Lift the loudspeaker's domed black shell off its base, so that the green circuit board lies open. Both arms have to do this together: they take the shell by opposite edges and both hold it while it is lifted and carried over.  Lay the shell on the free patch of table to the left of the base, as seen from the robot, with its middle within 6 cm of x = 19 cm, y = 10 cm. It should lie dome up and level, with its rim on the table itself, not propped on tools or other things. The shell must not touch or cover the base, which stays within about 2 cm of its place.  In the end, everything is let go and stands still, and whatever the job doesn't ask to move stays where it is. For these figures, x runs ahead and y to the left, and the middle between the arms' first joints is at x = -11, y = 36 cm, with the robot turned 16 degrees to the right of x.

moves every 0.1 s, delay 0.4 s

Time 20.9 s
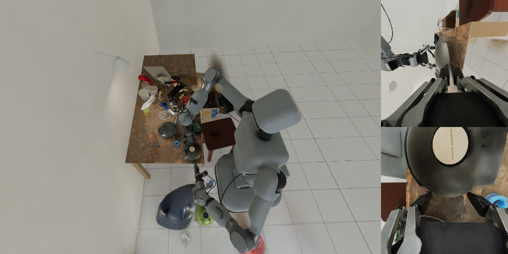C558 R500815407506599486403503477084e545688475 L512811368483519597506598481006e574752237

R505501490497498499500 L502500508
R505499490498498499500e496497497 L502497508
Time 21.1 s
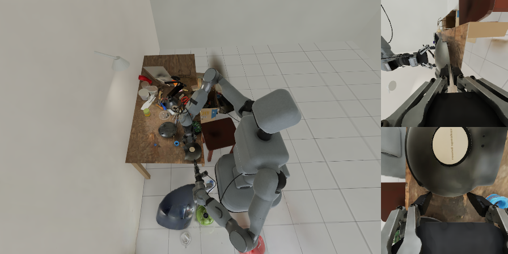C558 R500816407506599487403503477084e544689474 L513812368483519597506598482006e574752237

R505498490 L502496508
R505497490 L502494508
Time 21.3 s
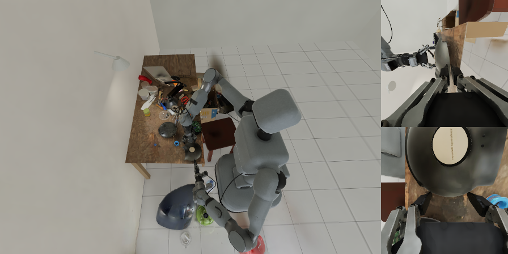C558 R500817407506599487403503477084e544689474 L512813368483519597506598481006e573751237

R505497490497499499500 L502494508
R505497490497499499500 L502494508
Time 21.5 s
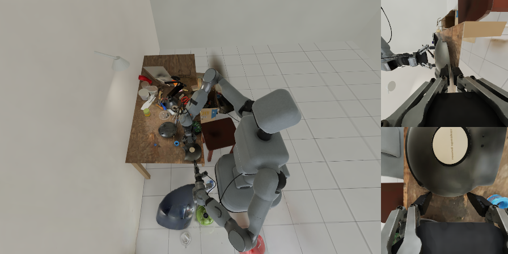C558 R500817407506599486403502477084e544689474 L512814368483519597506598481006e573752238

R505497490497499499500 L502494508
R505497490 L502494508
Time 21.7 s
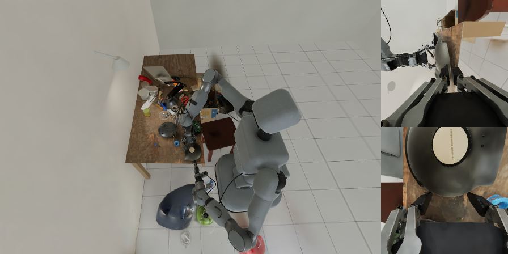C558 R500818407506599487403502477084e543688474 L512814368483520597506598481007e572752238

R505497490 L502494508
R505497490 L502494508
R505497490 L502494508
R505497490 L502494508
R505497490 L502494508
R505497490 L502494508
R504498492 L502496505497501499500
R502498495 L502498503492501498500
R501499497 L501496501490501499514
R500499500 L500496500489501499500
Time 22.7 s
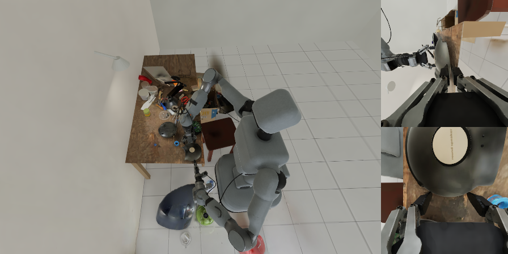C558 R500818407506599486403502477083e544689474 L512814368483519597506598481006e572752238

R500498502500499499518 L502494495494501499511
R499496504500500500519 L504496488
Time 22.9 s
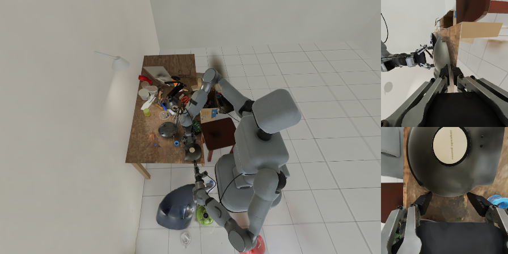C558 R500818407506599486403502477083e544689474 L512815368483522596507597479007e572751237

R498497502500500501515 L503499491
R499494501500500500505 L504497493500501500510e499491494
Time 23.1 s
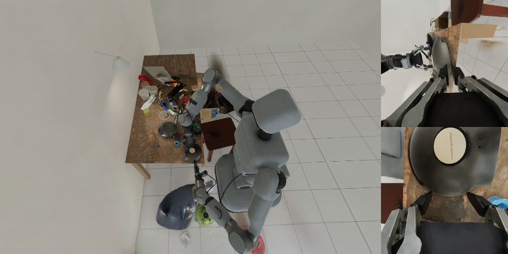C558 R500818407506599484403502476083e544689474 L513815368484532593509595469013e572749236

R501491500 L505495491501501500510e499488492
R500489500 L504495486500500500507
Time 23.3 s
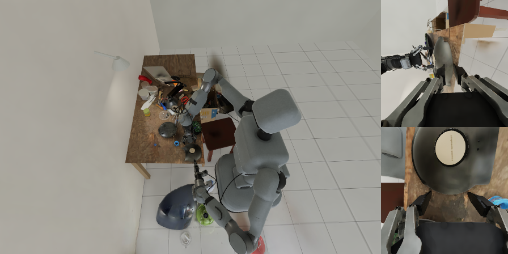C558 R500817407507598484403503476086e544689474 L513814368484535592509594466019e572747235

R500489500 L505496487
R500490500 L505496491
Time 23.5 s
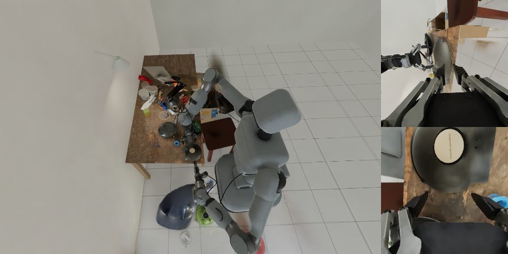C558 R500817408507599484403503476100e544688474 L513814365484535592509594466021e572745233

R500489500 L505493492
R501487499 L505490492
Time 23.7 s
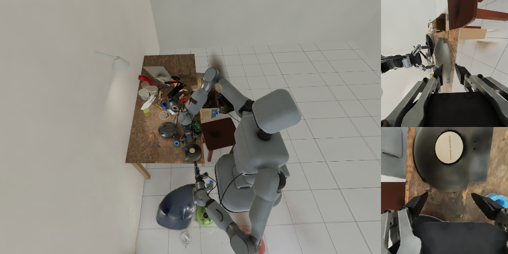C558 R500815408507599485403503476100e545688474 L514813363485535593509594466028e572744232

R501485499 L504487491
R500485499 L503486492
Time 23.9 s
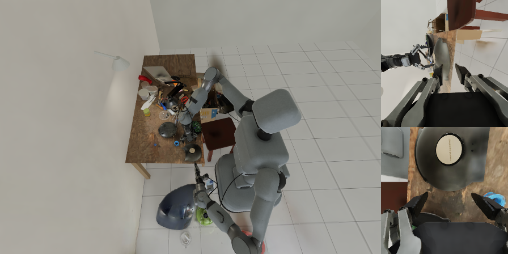C558 R500813408507599485403503476100e546687475 L514812360484535592509594466029e574741230

R500485499 L503487492e501485492
R500485498 L503487492e500485492
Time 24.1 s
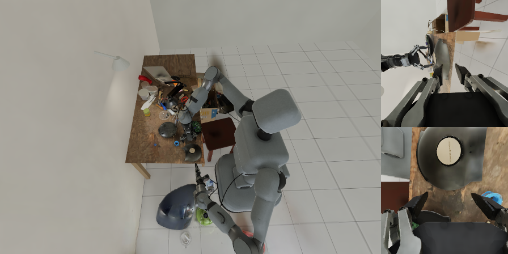C558 R500811408507599485403503476100e546686475 L515811358484535592509594466029e575740228

R500490498 L503493495
R500490498 L503491497
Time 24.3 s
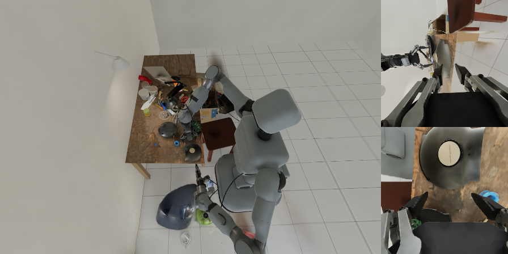C558 R500809409507599485403503476100e548685476 L516809356484535592509594466029e576738227

R501488499 L504488497
R500486498 L503486494
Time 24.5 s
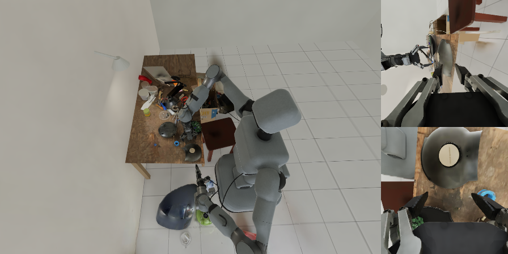C558 R500806409507599485403503476100e548684476 L516806354484535592509594466029e576735225

R499486498 L503486494
R500486498 L503486494
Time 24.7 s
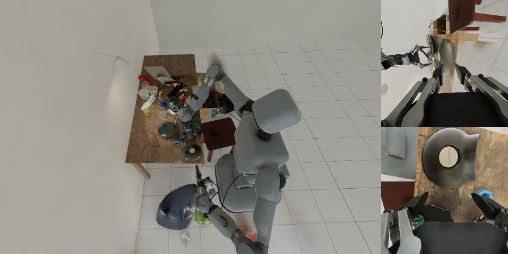C558 R500804409507599485403503476100e549683477 L516805353484535592509594466029e576733224

R500487498 L503487496
R500492498 L502492498
